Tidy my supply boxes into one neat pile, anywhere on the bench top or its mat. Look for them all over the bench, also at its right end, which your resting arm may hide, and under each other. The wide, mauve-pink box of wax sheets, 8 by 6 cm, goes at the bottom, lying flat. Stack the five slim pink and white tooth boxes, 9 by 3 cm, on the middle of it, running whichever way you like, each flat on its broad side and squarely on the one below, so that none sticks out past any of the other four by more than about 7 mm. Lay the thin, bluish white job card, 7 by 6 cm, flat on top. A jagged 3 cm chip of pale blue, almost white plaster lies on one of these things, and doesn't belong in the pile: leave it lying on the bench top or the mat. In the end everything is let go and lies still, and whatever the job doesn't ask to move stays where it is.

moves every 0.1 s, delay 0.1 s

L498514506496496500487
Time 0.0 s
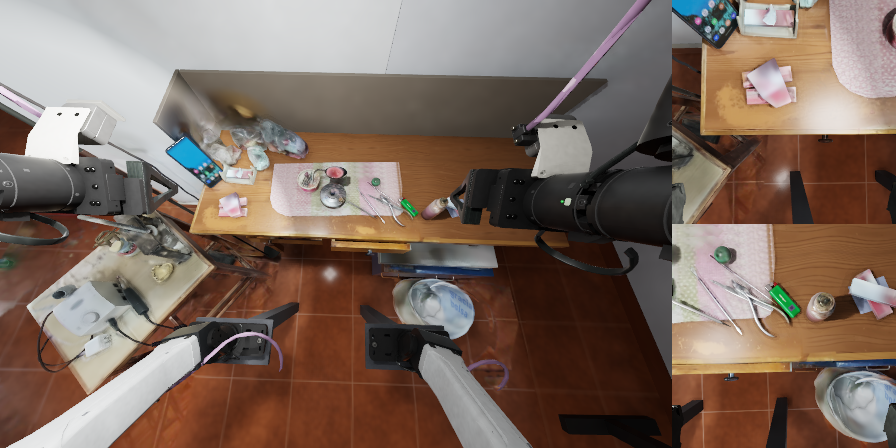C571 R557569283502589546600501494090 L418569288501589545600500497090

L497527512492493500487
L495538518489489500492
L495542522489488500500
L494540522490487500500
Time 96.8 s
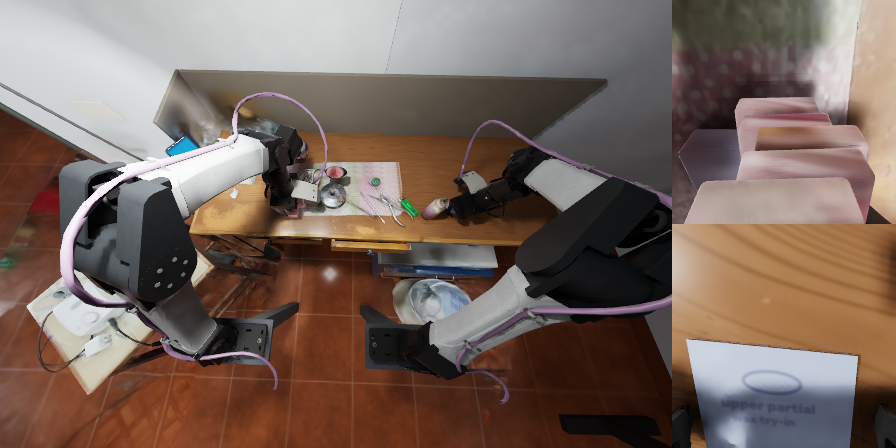C571 R598643310495599512594500533081 L461638312499600498500498400039

R498505500 L502497501500500500495
R498505500 L501497500500500500495
R498505500 L501497501500500499495
R498504500 L500498500500500500495
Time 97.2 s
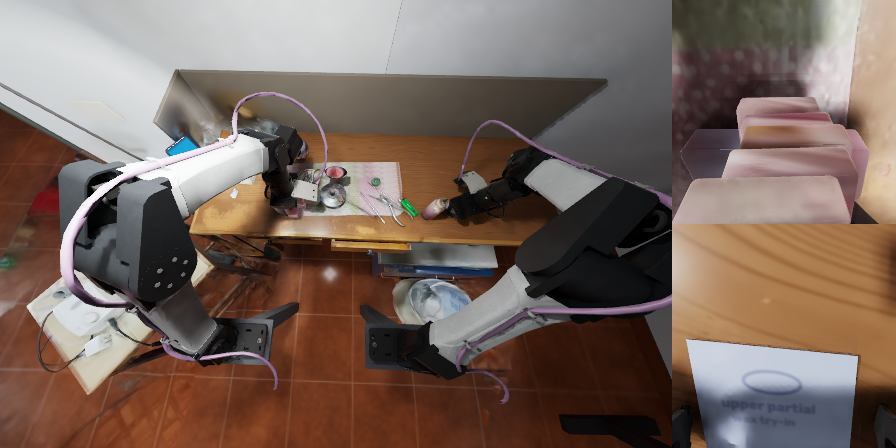C571 R598643310495599512594500533081 L461638312499600498500498400032

R498505500 L501498500500500500495
R498505500 L501499499500500500495
R498505500 L500499499500500500495
R498505500 L500499500500500500495
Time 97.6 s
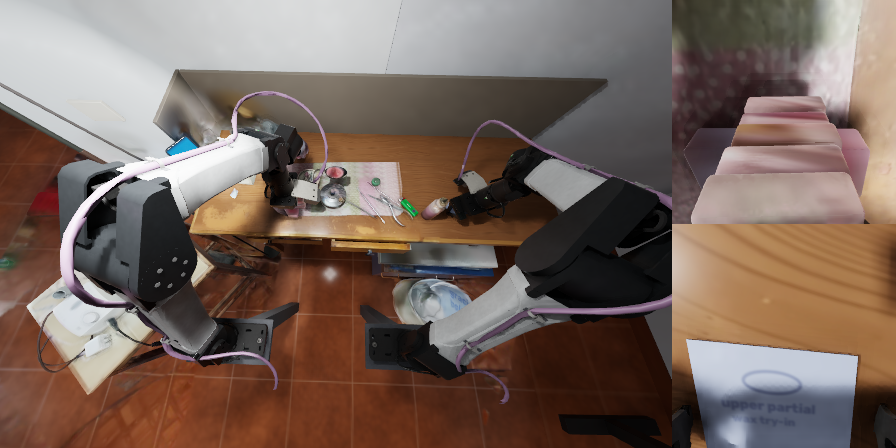C571 R598643310495599512594500533081 L461637312499600499500499400028

R498505500 L500499500500500500495
R498505500 L500500500500500500508
R498505500
R498505500
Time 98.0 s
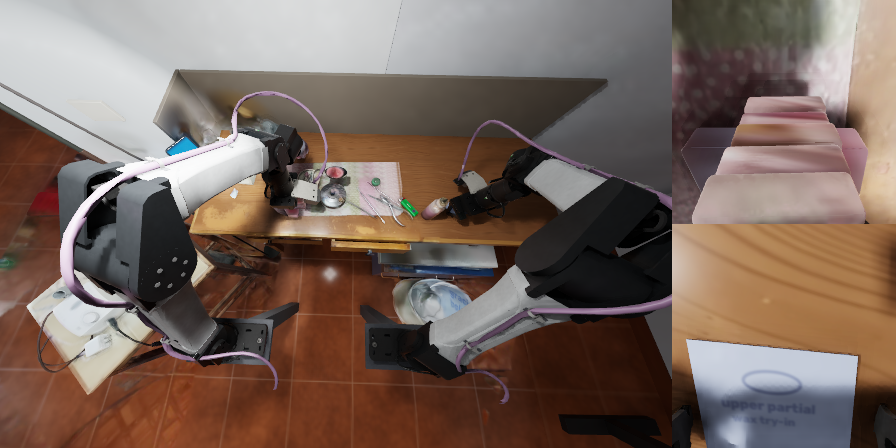C571 R598643310495599512594500533081 L461637312499600498500498400028

R498505500
R498505500
R498505500
R498505500
R498505500
R498504500499499501495 L500500500500500500535
R498505500499499501495 L500500500500500500535
R498505500499499501492 L500499500500500500520
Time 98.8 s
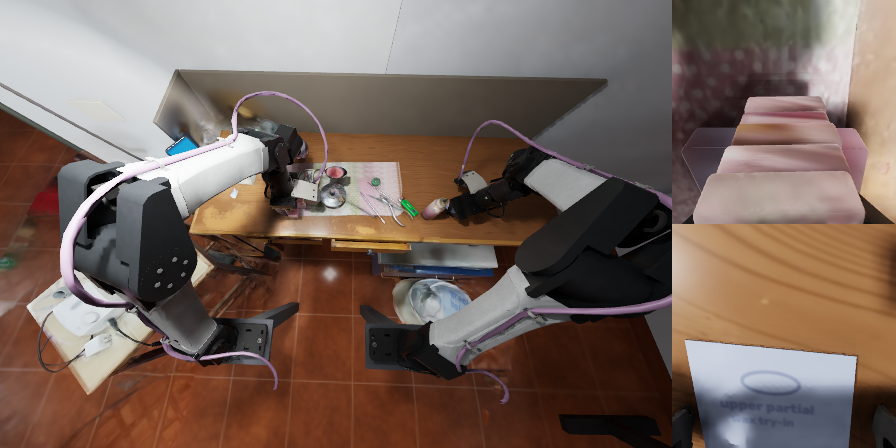C571 R598644310496599512594500533078 L461637312499600498500498400052

R499504500500499501492
R499504500499499501492
R498504499499500501492
R498504499499500501492
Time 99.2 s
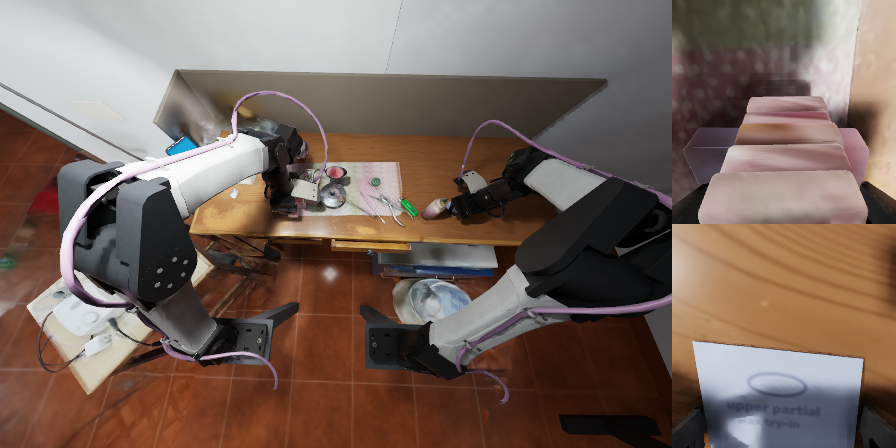C571 R598644310496599512594500533068 L461637312499600498500498400062

R499504499499500501492
R498504499499499501495
R498504499499499501495
R498504499499500501506
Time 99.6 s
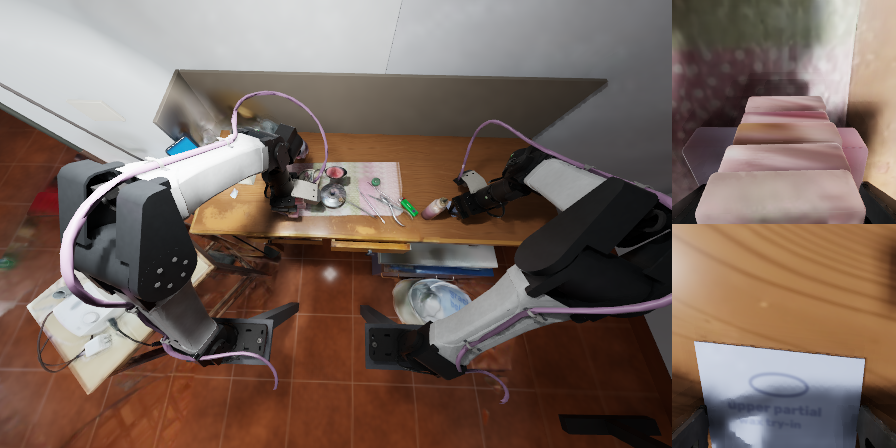C571 R598644310496599512594500533066 L461637312499600498500498400062

R499504499
R499493499 L500490501
R499482499 L500480501
R499459499500497500500 L500461500
R499437500500494500500 L500447498
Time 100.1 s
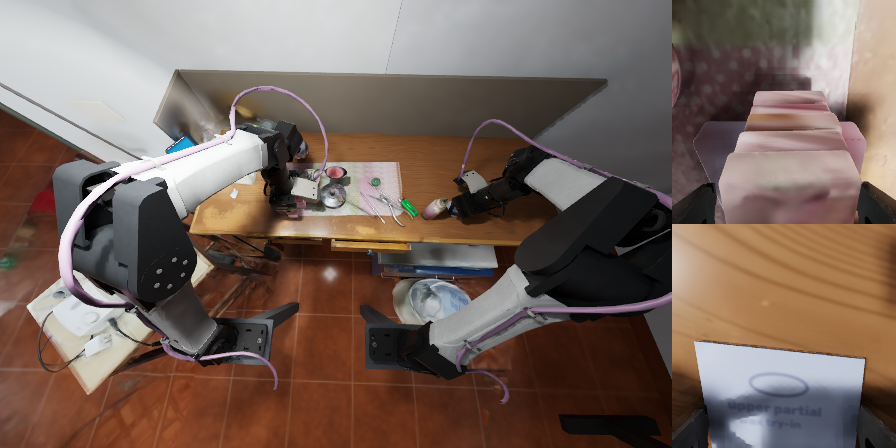C571 R598643310495599511594501533066 L461634312499600499500499400062

R494420504501492499500 L486442494500497499500
R488408507502490499500 L471446489498494499500
R485426502502492499500 L472468486496494500500
R475444502501493500500 L467487486495493500500
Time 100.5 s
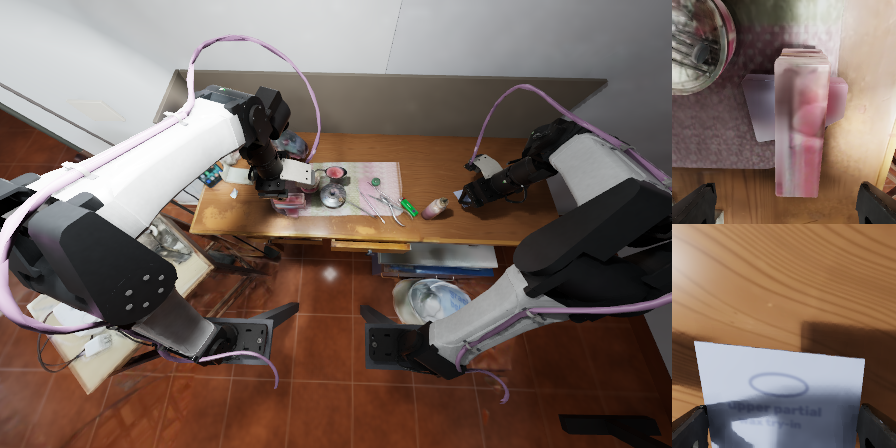C571 R598627314495599512592500539066 L458615314501600503503503400062

R467460502499494501500 L467500487495493499500
R462464510500494501500 L462505486496492497500
R471466511502496500500 L471504489497493498500
R472473513502497499500 L470503492499493498500
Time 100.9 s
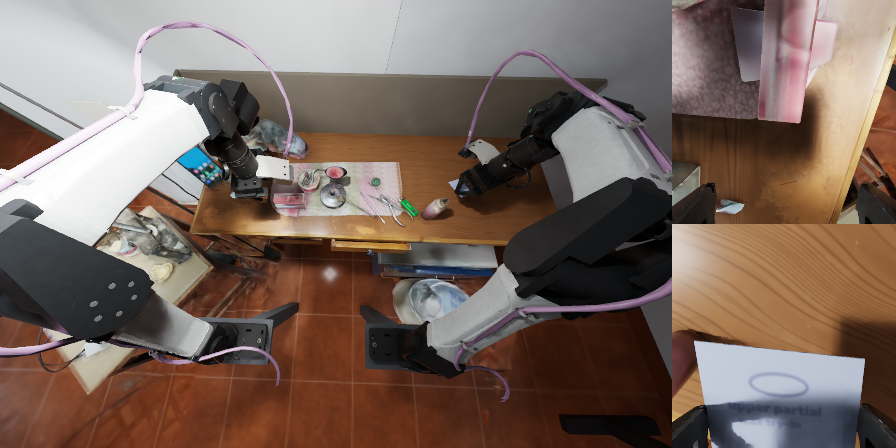C571 R588618317493599510588501547066 L446613310502600500513500401062

R471481512501498500500 L470503494500493497500
R466483517501498500500 L465505492500492496500
R472486515 L471504495500494497500
R470489513501498500500 L470503497501494497500
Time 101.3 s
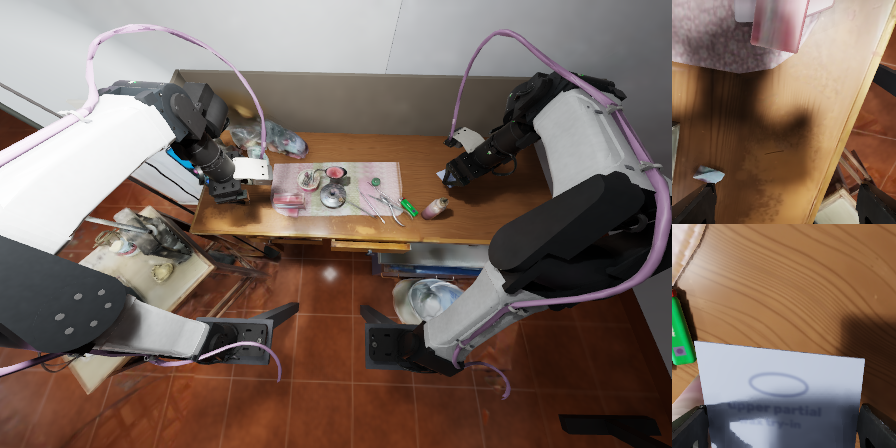C571 R578615323493599511586501552066 L435612308505600499523498403062

R469490509500499500500 L470504496501494497500
R465489511501498499500 L466505494501493497500
R472489510 L472504495501494497500
R469489506501498499500 L471504496501494497500
